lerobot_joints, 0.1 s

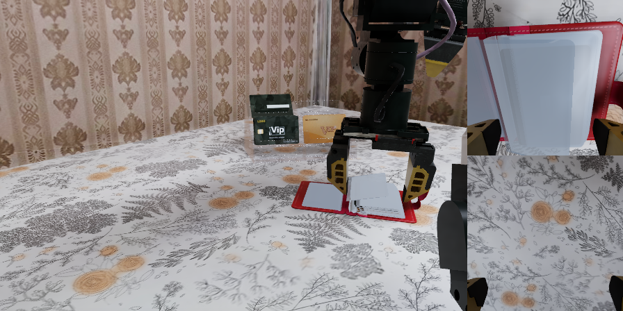R joints 16 81 72 -69 -1 -4, 266 -226 171, 18 7 -98, 34 -94 0, 92. L joints -49 106 67 -50 0 14, 213 65 30, 1 0 -100, -89 -45 -1, 72. Camera -8 536 228, 69 -65 -30, -69 -73 0
{"right_j1.pos": 16.2, "right_j2.pos": 81.4, "right_j3.pos": 71.7, "right_j4.pos": -69.0, "right_j5.pos": -1.1, "right_j6.pos": -3.8, "right_grip.pos": 98, "left_j1.pos": -48.7, "left_j2.pos": 106.4, "left_j3.pos": 67.0, "left_j4.pos": -50.4, "left_j5.pos": -0.4, "left_j6.pos": 14.4, "left_grip.pos": 77}

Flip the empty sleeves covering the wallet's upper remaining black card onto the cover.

{"right_j1.pos": 16.2, "right_j2.pos": 81.4, "right_j3.pos": 71.7, "right_j4.pos": -69.0, "right_j5.pos": -1.1, "right_j6.pos": -3.8, "right_grip.pos": 97, "left_j1.pos": -48.7, "left_j2.pos": 106.4, "left_j3.pos": 65.3, "left_j4.pos": -49.8, "left_j5.pos": -0.6, "left_j6.pos": 12.9, "left_grip.pos": 72}
